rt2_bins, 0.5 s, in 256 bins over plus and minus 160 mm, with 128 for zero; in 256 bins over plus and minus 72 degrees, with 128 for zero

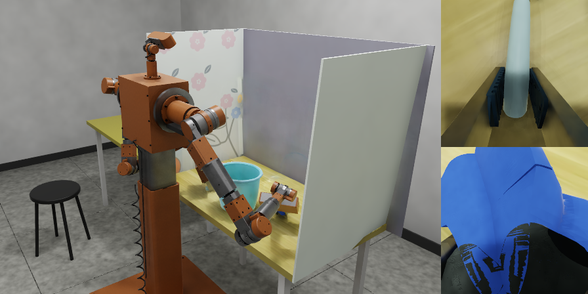R 438 -314 17, 56 40 -73, 58 -81 0, 34. L 326 75 16, 31 -21 -93, -49 -87 3, 22. Camera -718 -1442 905, 55 76 -34, 81 -59 0

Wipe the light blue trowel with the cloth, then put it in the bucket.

0 125 127 142 128 127 128 255 124 128 142 128 128 128 255
